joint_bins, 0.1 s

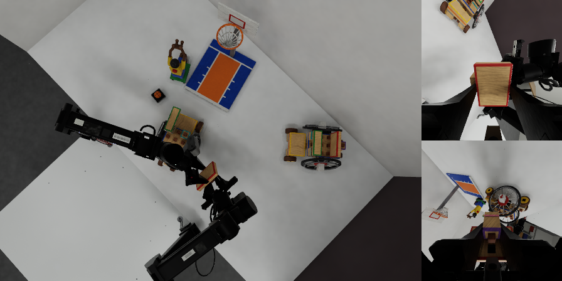R joints -9 63 64 -71 -55 79, 232 -195 213, 29 78 -56, -90 2 -44, 31. L joints -63 99 87 -17 10 -52, 220 -175 241, 23 -84 -49, -38 -54 75, 63. Camera 244 -179 1233, 8 7 -99, 71 -70 0

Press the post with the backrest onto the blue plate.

127 128 128 128 130 128 0 128 127 128 128 129 128 64
